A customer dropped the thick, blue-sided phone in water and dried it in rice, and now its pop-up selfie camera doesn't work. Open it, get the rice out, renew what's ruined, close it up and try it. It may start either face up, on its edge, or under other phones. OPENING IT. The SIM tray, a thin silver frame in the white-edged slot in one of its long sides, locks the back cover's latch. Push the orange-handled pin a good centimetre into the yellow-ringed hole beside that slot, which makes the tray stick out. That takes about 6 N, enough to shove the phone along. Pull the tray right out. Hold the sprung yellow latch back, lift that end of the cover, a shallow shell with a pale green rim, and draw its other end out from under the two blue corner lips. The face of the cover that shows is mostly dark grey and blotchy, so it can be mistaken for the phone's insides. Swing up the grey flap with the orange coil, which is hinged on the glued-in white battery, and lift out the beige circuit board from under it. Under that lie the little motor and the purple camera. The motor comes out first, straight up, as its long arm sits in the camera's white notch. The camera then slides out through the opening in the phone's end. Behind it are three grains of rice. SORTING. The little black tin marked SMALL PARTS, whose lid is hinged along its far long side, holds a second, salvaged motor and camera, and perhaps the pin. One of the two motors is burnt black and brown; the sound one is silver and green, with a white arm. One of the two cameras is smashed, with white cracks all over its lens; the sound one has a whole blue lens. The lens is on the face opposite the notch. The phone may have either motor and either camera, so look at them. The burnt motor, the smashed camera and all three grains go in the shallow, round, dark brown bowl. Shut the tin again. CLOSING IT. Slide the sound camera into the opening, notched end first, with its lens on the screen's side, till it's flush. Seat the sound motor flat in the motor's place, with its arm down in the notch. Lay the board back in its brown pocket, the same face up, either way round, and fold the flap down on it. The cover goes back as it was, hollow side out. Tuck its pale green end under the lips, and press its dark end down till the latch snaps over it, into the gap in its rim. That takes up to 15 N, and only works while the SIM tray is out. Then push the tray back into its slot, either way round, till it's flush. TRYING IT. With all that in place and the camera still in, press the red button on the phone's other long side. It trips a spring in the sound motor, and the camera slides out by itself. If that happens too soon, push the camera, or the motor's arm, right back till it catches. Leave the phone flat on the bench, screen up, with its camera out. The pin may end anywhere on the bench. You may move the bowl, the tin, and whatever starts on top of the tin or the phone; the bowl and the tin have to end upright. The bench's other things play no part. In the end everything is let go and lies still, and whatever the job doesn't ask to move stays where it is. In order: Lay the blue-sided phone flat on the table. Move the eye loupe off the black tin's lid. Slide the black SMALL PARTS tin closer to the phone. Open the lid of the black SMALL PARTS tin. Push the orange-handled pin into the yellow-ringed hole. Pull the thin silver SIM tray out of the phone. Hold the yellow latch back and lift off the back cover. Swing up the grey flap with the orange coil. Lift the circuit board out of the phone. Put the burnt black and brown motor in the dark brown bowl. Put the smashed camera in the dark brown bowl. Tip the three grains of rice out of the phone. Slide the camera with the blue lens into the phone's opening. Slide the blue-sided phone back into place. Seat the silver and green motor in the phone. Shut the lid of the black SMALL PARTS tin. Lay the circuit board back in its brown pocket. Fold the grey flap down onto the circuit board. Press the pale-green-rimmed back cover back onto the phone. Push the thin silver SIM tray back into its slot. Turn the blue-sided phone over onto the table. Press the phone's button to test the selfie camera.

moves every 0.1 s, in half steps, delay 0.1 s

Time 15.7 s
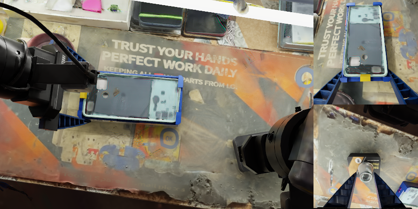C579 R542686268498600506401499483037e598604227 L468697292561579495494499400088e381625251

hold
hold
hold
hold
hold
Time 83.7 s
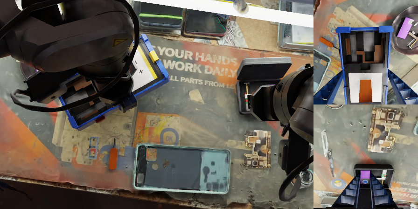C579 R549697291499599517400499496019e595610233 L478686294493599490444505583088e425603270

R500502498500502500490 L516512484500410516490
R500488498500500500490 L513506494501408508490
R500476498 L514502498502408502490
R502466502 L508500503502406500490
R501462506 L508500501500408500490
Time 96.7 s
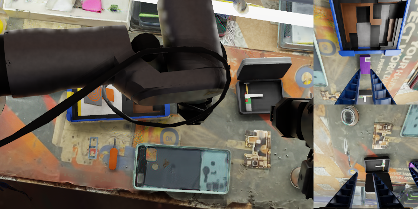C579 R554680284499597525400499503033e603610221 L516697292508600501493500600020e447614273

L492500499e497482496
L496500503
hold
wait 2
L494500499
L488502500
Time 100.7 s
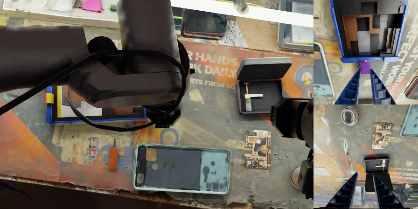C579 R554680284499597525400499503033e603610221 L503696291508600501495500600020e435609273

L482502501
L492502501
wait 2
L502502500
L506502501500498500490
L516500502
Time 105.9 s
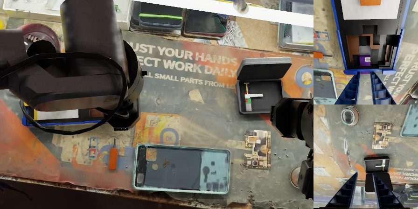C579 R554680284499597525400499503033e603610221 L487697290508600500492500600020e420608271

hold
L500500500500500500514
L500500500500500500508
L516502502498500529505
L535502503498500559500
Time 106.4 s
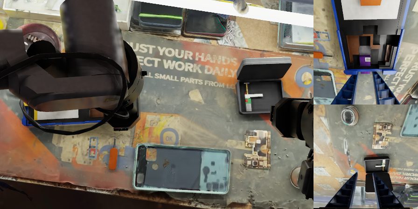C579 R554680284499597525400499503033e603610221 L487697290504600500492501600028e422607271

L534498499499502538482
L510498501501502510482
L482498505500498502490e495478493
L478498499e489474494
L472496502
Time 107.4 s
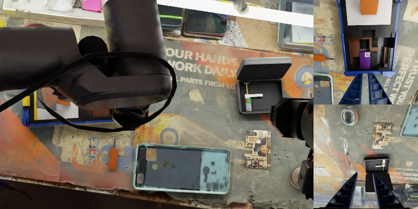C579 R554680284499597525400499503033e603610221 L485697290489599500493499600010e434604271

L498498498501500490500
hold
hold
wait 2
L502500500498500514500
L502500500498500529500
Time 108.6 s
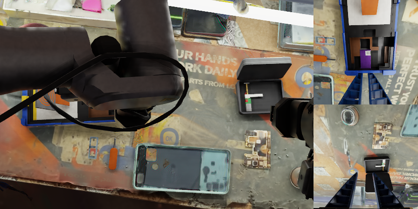C579 R554680284499597525400499503033e603610221 L485697289482598499494500600010e438604271

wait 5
L508494501
L518490501
L518468499
L512446498
L496454503501500494520
L482472503503500492520
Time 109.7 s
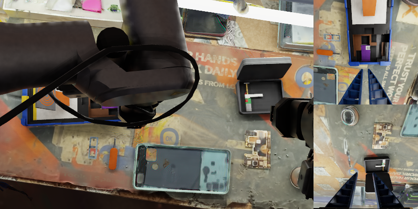C579 R554680284499597525400499503033e603610221 L486690290482598499493500600014e438602270

L474482500501500492531
L474482500501500490521
L470484500500500488531
L467486499500500488521
L460492500502500488531
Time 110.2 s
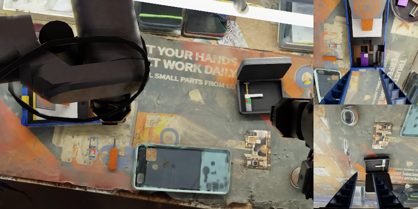C579 R554680284499597525400499503033e603610221 L479685290491600499493500600062e424598268

L454496501502502486522
L429512500501502478524
L409528501500500472514
L437522497500496484508
L481510495
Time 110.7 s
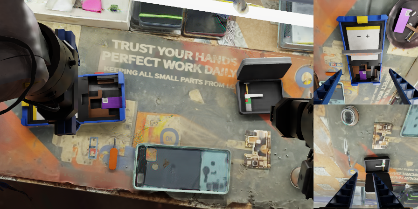C579 R554680284499597525400499503033e603610221 L463687291508600501494500600100e401600260

L506502497
hold
hold
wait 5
L500516500
L500534500
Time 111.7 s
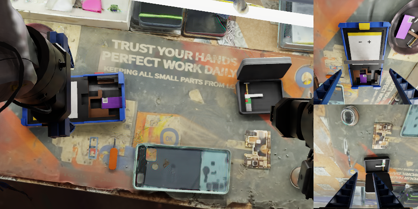C579 R554680284499597525400499503033e603610221 L462688290509600501493499600100e399601259

L497542496
L495542497
L496530499
L498520498
L500510498500500500475
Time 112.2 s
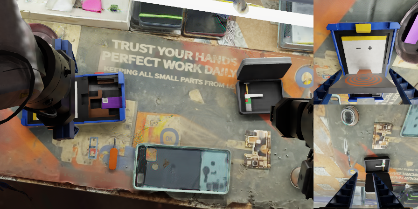C579 R554680284499597525400499503033e603610221 L462696290509600501493499600100e399604261

L498504498498500500475
L496502501498500500485
L496502501500500500488
L496502501500500502488
L496502501500500502488
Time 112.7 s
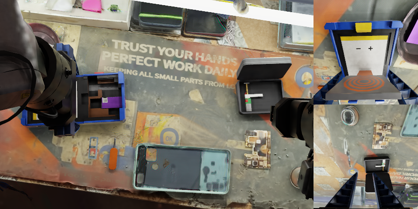C579 R554680284499597525400499503033e603610221 L462697290509600501493500600088e399604261

L498486500
L500472500
L502462502e493496495
L505458505e493496495
L505462503
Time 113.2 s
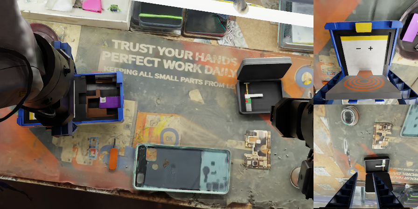C579 R554680284499597525400499503033e603610221 L462692290508600500493500600088e399603261

L505462503
L529456504
L553452504502504500490
L587478504502512498490
L608508505502518498490
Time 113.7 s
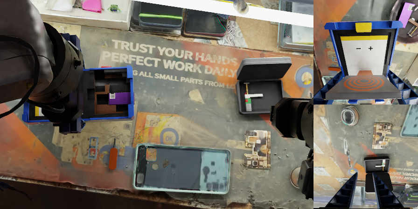C579 R554680284499597525400499503033e603610221 L469684290508600500495500600088e404601262

L606544503500518498490
L594566505502516500490
L549546501500508500490
L516514498e511516508
L501498504
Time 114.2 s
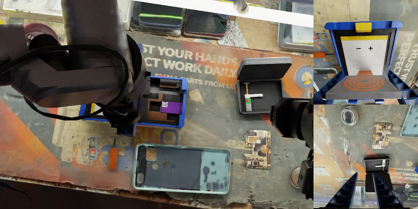C579 R554680284499597525400499503033e603610221 L489694290508600499507500600088e422606271

L502496502
L501496504
L501496504
L500496502
hold
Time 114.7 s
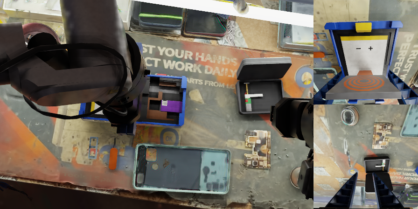C579 R554680284499597525400499503033e603610221 L489693290509600499507500600088e421607271

hold
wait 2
L502510500
L504522499
L504524497
L500518498
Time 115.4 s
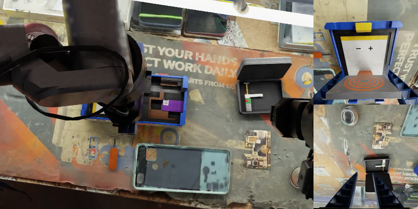C579 R554680284499597525400499503033e603610221 L490695290509600500507500600088e421607271

L500510500500500500514
L500506498
L500504498500500500510
L500504498
L500504498
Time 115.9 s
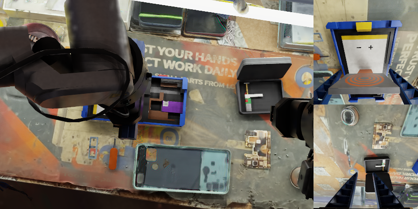C579 R554680284499597525400499503033e602611222 L490696290509600500507499600100e421607271

L500504498
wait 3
R469512509484494498485 L492464499
R438524517467488499485 L484426500
R422548521464486501488 L445428510
R428566520465488499500 L407456511
R459546508480494499500e447502554 L387470502
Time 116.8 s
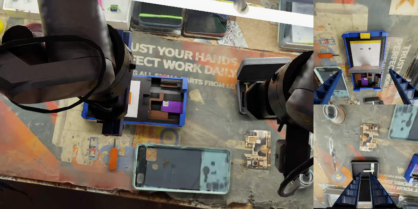C579 R542686287499600505400499496017e593614237 L482686291509600500508499600100e414603267

R486516502494500499500e480476513 L389468490
R505498505 L397460472
L403456457
L445472471
Re498486498 L485488494
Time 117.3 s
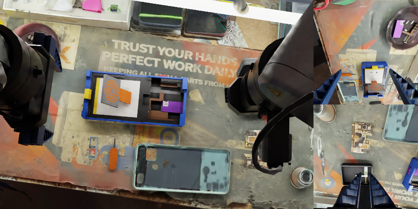C579 R539690288500600499400500495016e587614243 L456678286509600499507500600100e393600254

Re498486498 L502496500
hold
hold
hold
hold
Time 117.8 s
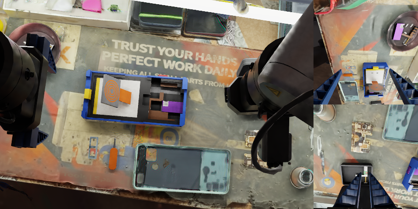C579 R539690288500600499400500495016e587612243 L455677285509600500507500600100e391600252

hold
hold
hold
hold
R498520500
R498542500
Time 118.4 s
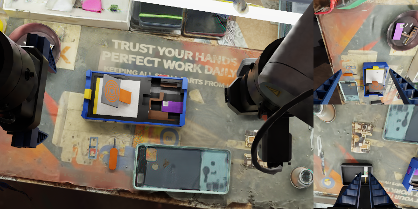C579 R539691288499600499400499495016e587612243 L455677285509600500507500600100e391600252

R499542496
R499528494e494492503
R497512496498500500483e494484501
R500502500500500500483
R498500500500500500491
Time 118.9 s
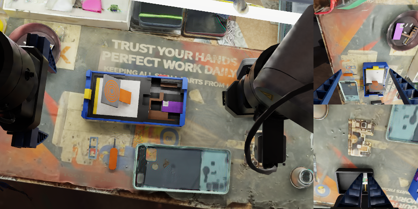C579 R539697288499600499400499495009e586612243 L455677285509600500507500600100e391600252

R500500500500500500491
R500500500500500500491
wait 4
R500488500
R500474500
R500466502
R500464502
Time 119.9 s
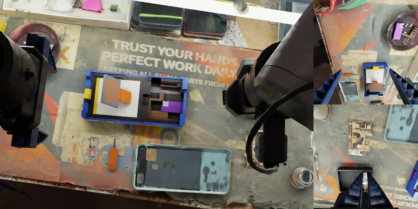C579 R539694288499600498400499495009e585611243 L455677285509600500507500600100e391600252

R466458505500538502491e475460506
R433450510501576506491e456454518
R417454516501586504491
R419466514499586504491
R417482514497586505491
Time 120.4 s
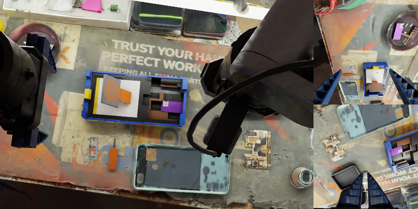C579 R526684289495600499413496548009e578603246 L455677285509600500507500600100e391600252

R417492516497588507491
R418506518497588505491
R418516518495586505491
R416528518493586505491
R418536518493588505491
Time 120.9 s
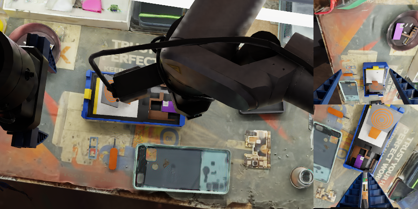C579 R505685293489599501478497598009e562602253 L455677285509600500507500600100e391600252

R453524511496550503491e460522518
R486508504500510500491e491516507
hold
hold
hold
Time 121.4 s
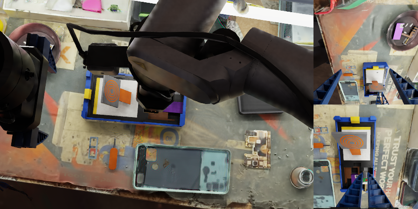C579 R497688295488599502508499600009e555605256 L455677285509600500507500600100e391600252

hold
R500520498
R498538498
R499532496
R501514496
R504504501
R508504503
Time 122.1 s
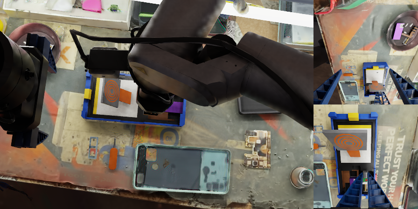C579 R497693295488599502508499600009e554607257 L455677285509600500507500600100e391600252

R507506503499502496491
R504510501499502492491
R500510500499500490491
R500508502501500490491
R500508502501500492491
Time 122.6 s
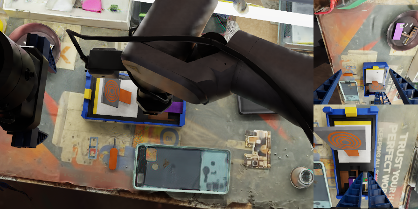C579 R498695295493600501509500600009e552608258 L455677285509600500507500600100e391600252

R500506500499500494491
R500506500499500494491
R500506498
R500502498501500496514
R500500500502500498508
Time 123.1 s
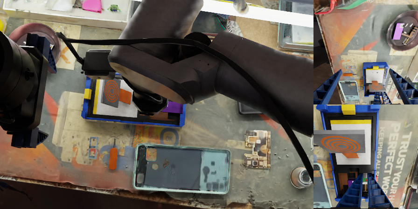C579 R498697295498600501510499600010e548608258 L455677285509600500507500600100e391600252

R500500500500498500506
hold
hold
hold
R500470500
R500440500
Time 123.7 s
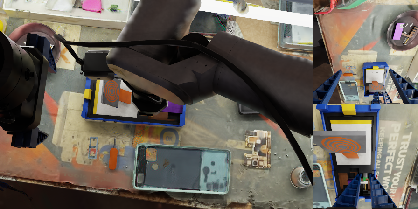C579 R498696295498600501509500600018e549607258 L455677285509600500507500600100e391600252

R531432516514460498500
R566444527523422495500
R585454526525412490508
R583456528525410488508
R583462530522410485508e592500463
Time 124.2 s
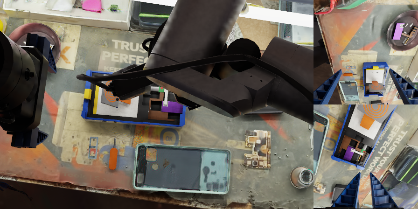C579 R512683300500599515456487589022e562600252 L455677285509600500507500600100e391600252

R583466530522414483500e591510459
R587484526521416481500
R591492527521416479500
R594506525520418473500
R597514526522420471500
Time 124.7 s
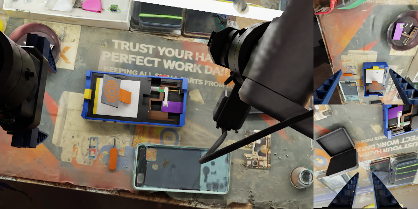C579 R534676309498594535403489523028e583601241 L455677285509600500507500600100e391600252

R558514510512456482500
R522508499501492496500e517514490
Re504510501
hold
hold
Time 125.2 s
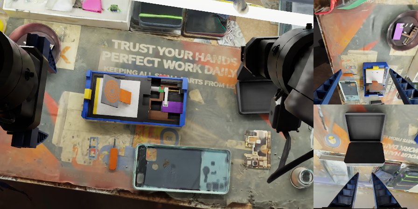C579 R543678311497591541400499496028e592605235 L455677285509600500507500600100e391600252

hold
R500518500
R500534500
R500522470
R501496447
R503488439
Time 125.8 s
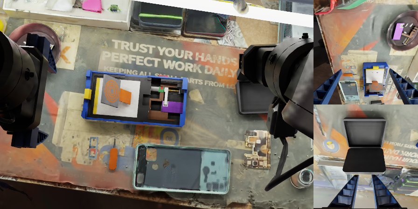C579 R543682308498591541400499496028e593606234 L455677285509600500507500600100e391600252

R501492439
R503508439
R502518443e524514470
R501536449e521524479
R501550453
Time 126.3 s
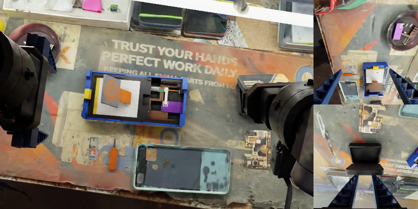C579 R544683294498591541400499496028e598605226 L455677285509600500507500600100e391600252

R501544467
R501536478
R501520490
R499510494
R498478498
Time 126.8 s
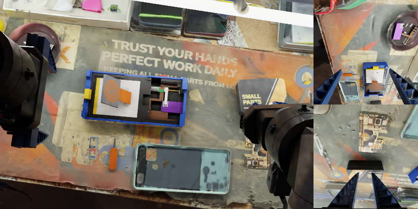C579 R545691288498591541400499496028e600609225 L455677285509600500507500600100e391600252

R498454498
R499458506
R501482506
hold
hold
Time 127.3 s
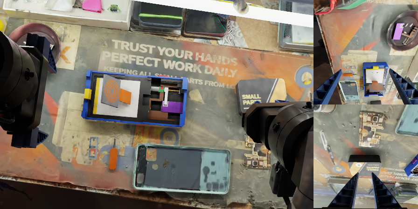C579 R544685288497591541400499496028e600606224 L455677285509600500507500600100e391600252

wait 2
R495498468478504501521
R493500436456510502521
R487518427445512500519
R486544419439514499509
R491534451464508499505
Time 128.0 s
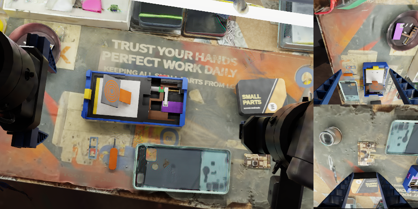C579 R543688274499600509400498504053e597606228 L455677285509600500507500600100e391600252

R500514486490502499500
hold
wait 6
R500520500
R500540500
R497538496
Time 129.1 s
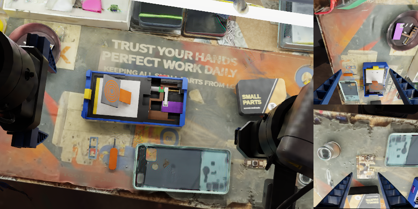C579 R543694271499600500400499506055e595608232 L455677285509600500507500600100e391600252

R497524496
R496512499
R496508499e494488503
R496504499500500500479e494486501
R498498500500500500479
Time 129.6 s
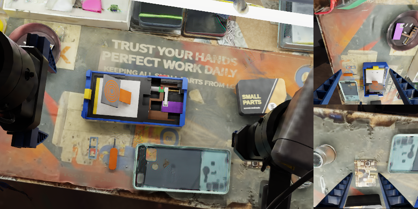C579 R543699270499600499400499506051e595609233 L455677285509600500507500600100e391600252

R498498500500500500488
R498498500500500500491
R498498502500500500491
R498498500500500500491
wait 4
R500474500
R500448500
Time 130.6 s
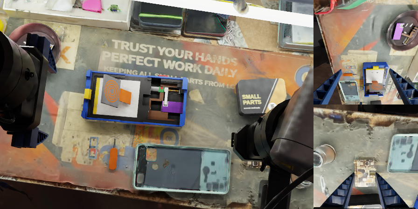C579 R542698269499600498400500506045e593608234 L455677285509600500507500600100e391600252

R460438528508500501490
R422440550510502501490
R397452557510500501490
R393464560512500500490
R393486558512498500490
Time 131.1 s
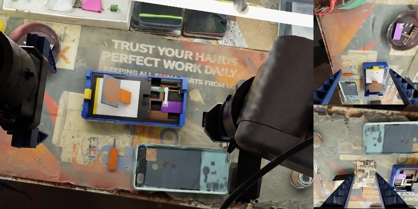C579 R527685278500600503400499508045e583603242 L455677285509600500507500600100e391600252

R393502560512500498490
R393524556510500499490e398504551
R395538554510500501490
R442526533
R483508509
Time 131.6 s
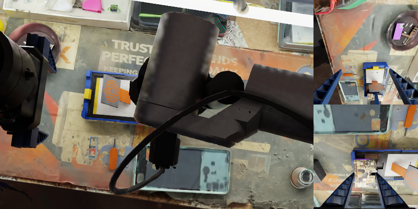C579 R502689291500599513400499508045e561604255 L455677285509600500507500600100e391600252

hold
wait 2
R502518502
R502534502502500498490
R501530496
R497516494
